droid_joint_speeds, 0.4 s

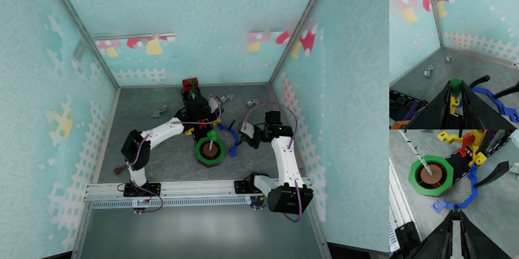R joints -7 61 57 -68 -32 -67, 215 -242 179, 32 49 -81, 89 -45 8, 12. L joints -47 107 84 2 14 5, 358 -136 237, 44 -83 -35, -88 -47 1, 18. Camera -148 6 953, 48 0 -88, -2 -100 -1

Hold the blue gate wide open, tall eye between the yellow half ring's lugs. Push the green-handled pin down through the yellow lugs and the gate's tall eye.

[0.04, 0.09, 0.10, -0.05, 0.04, 0.04, 1.00, 0.00, 0.00, 0.00, 0.00, 0.00, 0.00, 1.00]
